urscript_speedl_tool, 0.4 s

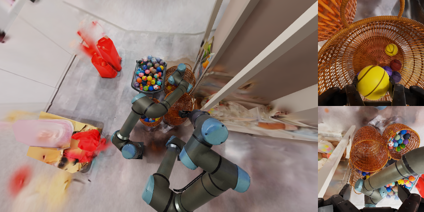R 175 636 181, 0 88 48, -100 -1 3, 88. L 214 1140 667, 7 99 10, -68 -2 73, 53. Camera 1553, -1 95 32, 100 1 0

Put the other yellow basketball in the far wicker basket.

speedl(in_tool([0.000, 0.000, 0.000, 0.00, 0.00, 0.00]), a=5) # right
rq_move(0) # right
speedl(in_tool([0.004, 0.002, -0.004, 0.00, -0.01, -0.01]), a=5) # left
rq_move(59) # left
